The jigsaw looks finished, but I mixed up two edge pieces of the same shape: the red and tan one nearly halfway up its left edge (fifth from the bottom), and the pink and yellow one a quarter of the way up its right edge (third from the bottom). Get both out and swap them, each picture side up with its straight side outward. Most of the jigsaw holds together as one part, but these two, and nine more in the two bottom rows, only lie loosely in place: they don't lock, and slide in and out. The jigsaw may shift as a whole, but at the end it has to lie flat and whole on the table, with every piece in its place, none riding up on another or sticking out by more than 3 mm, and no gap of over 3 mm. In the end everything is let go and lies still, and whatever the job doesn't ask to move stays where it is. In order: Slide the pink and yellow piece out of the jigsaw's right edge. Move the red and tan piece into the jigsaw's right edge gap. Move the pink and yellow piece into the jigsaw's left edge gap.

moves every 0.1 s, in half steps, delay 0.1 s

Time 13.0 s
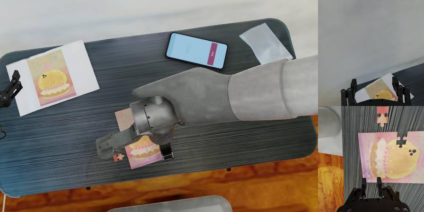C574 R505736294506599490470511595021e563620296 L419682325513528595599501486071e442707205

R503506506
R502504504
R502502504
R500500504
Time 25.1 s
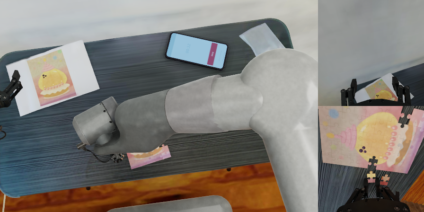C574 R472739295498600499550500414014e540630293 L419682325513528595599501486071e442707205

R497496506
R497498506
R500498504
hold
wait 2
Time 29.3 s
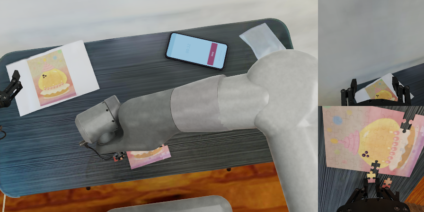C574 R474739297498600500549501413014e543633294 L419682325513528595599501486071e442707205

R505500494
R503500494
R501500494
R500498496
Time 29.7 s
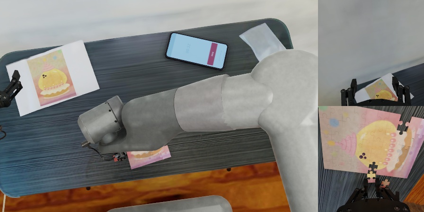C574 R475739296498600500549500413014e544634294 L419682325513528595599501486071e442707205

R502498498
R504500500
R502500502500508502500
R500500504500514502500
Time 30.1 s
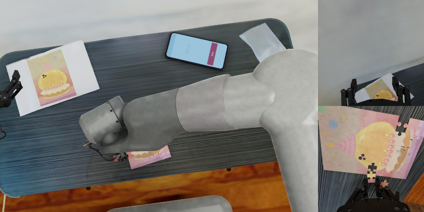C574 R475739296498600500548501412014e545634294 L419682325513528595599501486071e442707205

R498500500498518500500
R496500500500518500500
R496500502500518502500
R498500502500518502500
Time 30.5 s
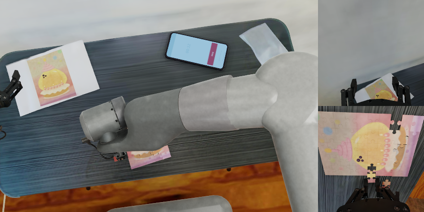C574 R475739297498600500536501407014e546637295 L419682325513528595599501486071e442707205

R498500502500510500500
R496500498e496494500
hold
R498498504
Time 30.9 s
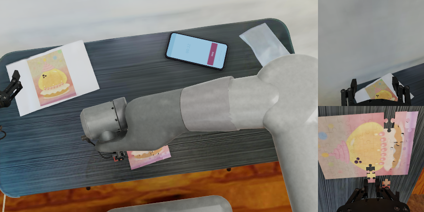C574 R475739297498600499530500405014e547639295 L419682325513528595599501486071e442707205

hold
hold
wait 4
R500500500500500500514
R500500500500500500509
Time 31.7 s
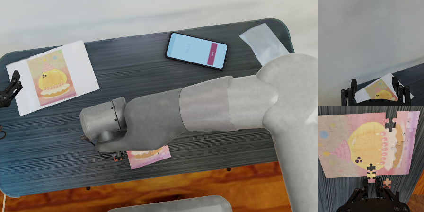C574 R475739297498600500531500405016e547638295 L419682325513528595599501486071e442707205

hold
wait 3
R496494498
R492488497
R487490505500498500500
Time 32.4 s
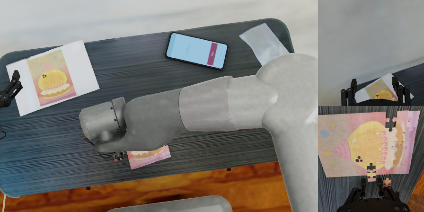C574 R475739297498600500531501405023e546638295 L419682325513528595599501486071e442707205

R487496509500496502500
R489500513500494500500
R491500511e480484494
R491498513502496500500
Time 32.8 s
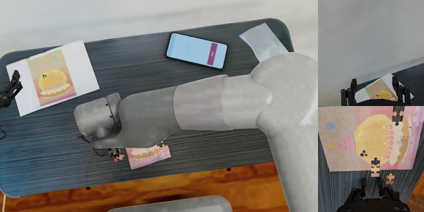C574 R472738299497600499533500406023e544636294 L419682325513528595599501486071e442707205

R495498510
R500504504
R502508502
R502508500
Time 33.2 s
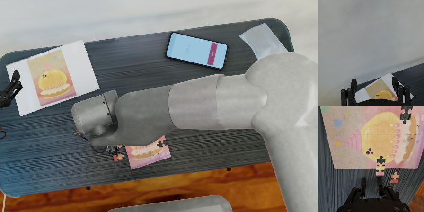C574 R471738300497600500535501406023e542635294 L419682325513528595599501486071e442707205

R502504498
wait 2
R502502498
R504502498
R510502501
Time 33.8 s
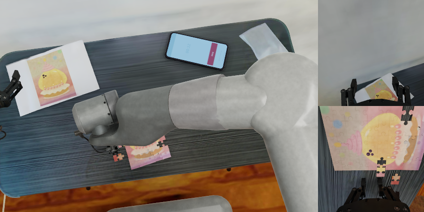C574 R471739300497600500535501406023e542635294 L419682325513528595599501486071e442707205

R514502503
R514500503
R512500503
R510500505
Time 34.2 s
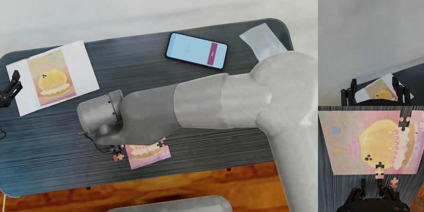C574 R474739300497600500535500406023e544635294 L419682325513528595599501486071e442707205

R511498507
R510498505
R508498505
R506500503
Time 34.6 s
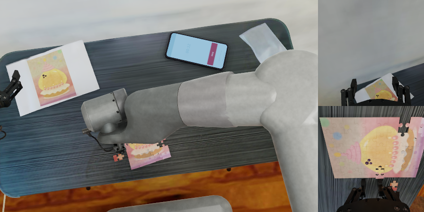C574 R475739301497600500535500406023e546635295 L419682325513528595599501486071e442707205

R504500502
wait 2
R498496502
R494494499
R492484497
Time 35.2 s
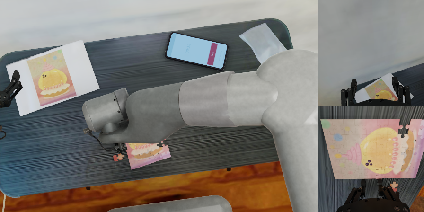C574 R476739301497600500535501406023e546634295 L419682325513528595599501486071e442707205

R490476497
R492482475500502498500
R494492455500504496500
R493500447
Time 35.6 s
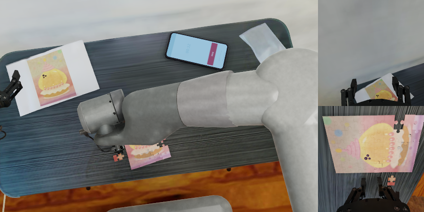C574 R475736299499600501533501406023e545633295 L419682325513528595599501486071e442707205

R495502467
R497504474498502498500e488494497
R496504476e486492495
R498504478
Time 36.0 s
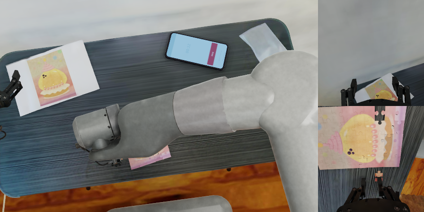C574 R474736292500600500532500405023e544634294 L419682325513528595599501486071e442707205

R500504482
R498504480
R498504482
R498504480498502498500e486488495
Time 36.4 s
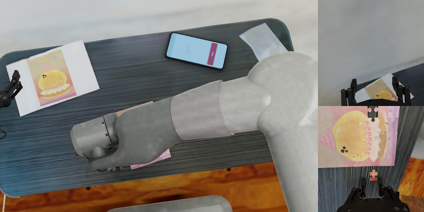C574 R474737290500600501532501405023e543635294 L419682325513528595599501486071e442707205

R498504480e484484494
R499502494
hold
R500500496
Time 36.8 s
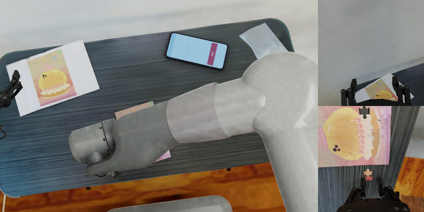C574 R473738287501600501531500405023e541634293 L419682325513528595599501486071e442707205

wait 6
R498502504500502500500
R497504510500504500500
R497504514
R499504510500504500500
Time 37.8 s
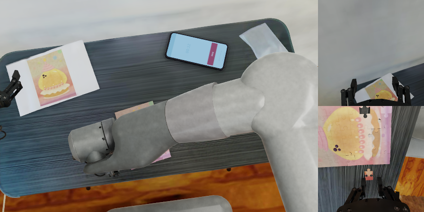C574 R473738288501600500530500405023e541634293 L419682325513528595599501486071e442707205

R497506506e492492497
R498508504e492494497
R499504508
R502502504
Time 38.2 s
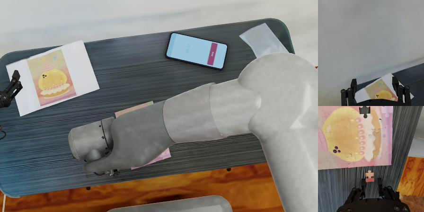C574 R473739288501600500529500404023e540633293 L419682325513528595599501486071e442707205

hold
hold
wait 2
R500502502500500500494
R500504502500500500494
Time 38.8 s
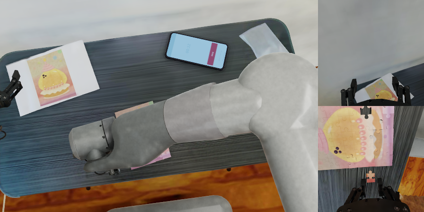C574 R473739288501600501529500404022e540634293 L419682325513528595599501486071e442707205

hold
hold
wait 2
R500502502500500500493
R500502502500500500493
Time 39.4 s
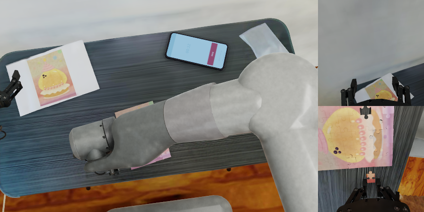C574 R473739288501600500529500404016e540634293 L419682325513528595599501486071e442707205

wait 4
R500500500500500500507
hold
hold
hold
R500494500500506502500
R500490500500510502500
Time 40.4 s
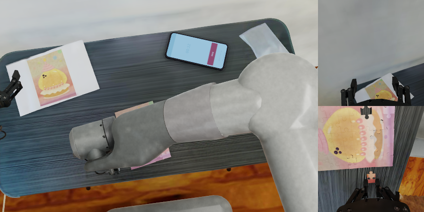C574 R473739289501600501528500404014e541634293 L419682325513528595599501486071e442707205

R520482502498524502500
R540476506498534502500e549496515
R555480511498536502500e555474513
R564480524502532500500
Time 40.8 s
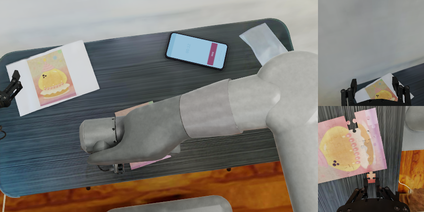C574 R478737289500600499509499400014e548635295 L419682325513528595599501486071e442707205

R554486521502524500500
R551490517500526500500e532452501
R557490516500534500500e530440499
R540490524504566496500
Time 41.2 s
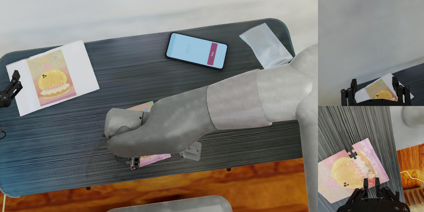C574 R490735292500600499486499401014e557629297 L419682325513528595599501486071e442707205

R513494509502594498500
R504496504502606498500
R505496507502610498500
R504496502500602498500
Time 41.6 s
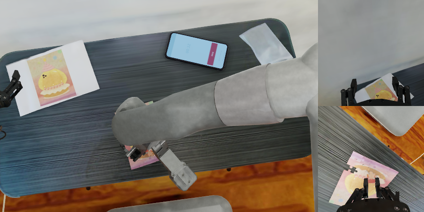C574 R492734294500600500427499432014e558622296 L419682325513528595599501486071e442707205

R502496500500600500500e523524506
R500498496500600500500e525530507
R499500490496600502500
R499498494498600502500
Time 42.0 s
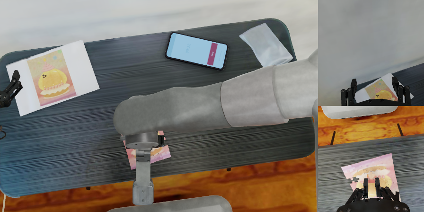C574 R493734295500600501400500503014e562626297 L419682325513528595599501486071e442707205

R499498494498600502500
R497498492498600502500
R497498492498600502500
R522498500498572502500
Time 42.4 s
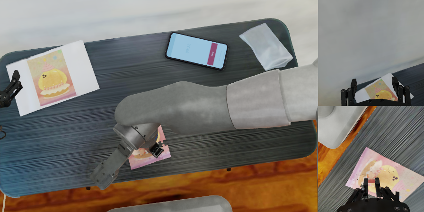C574 R493734296501600501431500572014e566633297 L419682325513528595599501486071e442707205

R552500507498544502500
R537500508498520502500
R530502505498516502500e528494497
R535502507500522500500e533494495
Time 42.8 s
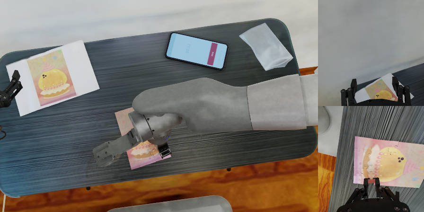C574 R501735297500600499456501590014e575639297 L419682325513528595599501486071e442707205

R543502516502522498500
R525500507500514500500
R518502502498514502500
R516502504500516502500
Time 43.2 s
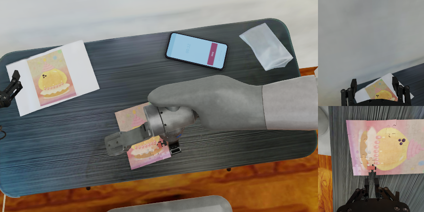C574 R508736300501600500468500595011e581640296 L419682325513528595599501486071e442707205

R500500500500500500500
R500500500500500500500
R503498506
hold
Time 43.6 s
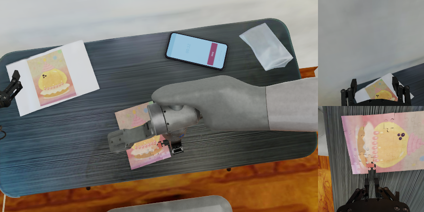C574 R509737300502600501472500596011e582641295 L419682325513528595599501486071e442707205

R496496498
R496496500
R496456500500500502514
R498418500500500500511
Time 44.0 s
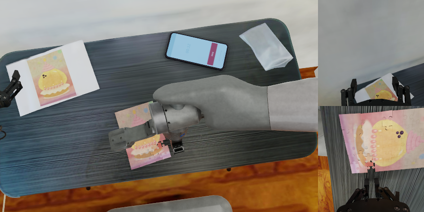C574 R510735300502600500473500596013e583641295 L419682325513528595599501486071e442707205

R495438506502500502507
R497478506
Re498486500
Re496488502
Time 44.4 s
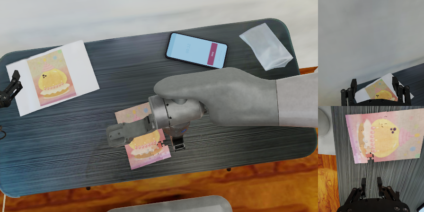C574 R510727300501600500473500596022e584635295 L419682325513528595599501486071e442707205

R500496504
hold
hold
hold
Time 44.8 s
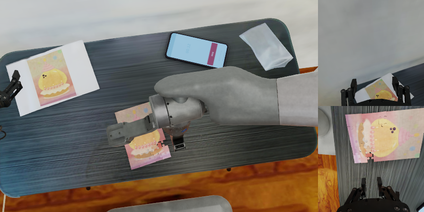C574 R510726301501600500473500596022e583634295 L419682325513528595599501486071e442707205

R483508492503500494500
R469516487503500486500
R473524491503500488500
R483524504505500492500
